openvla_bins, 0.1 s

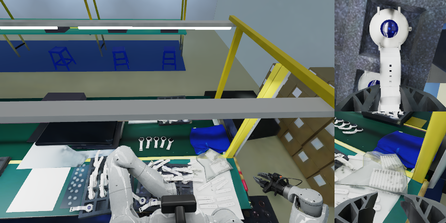R 540 390 897, -42 -10 90, 85 -38 35, 32. L -6 611 990, -1 71 71, 16 70 -70, 19. Camera 1178, 1 -71 -71

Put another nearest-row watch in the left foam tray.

128 128 128 128 128 128 102 128 124 124 128 128 128 0
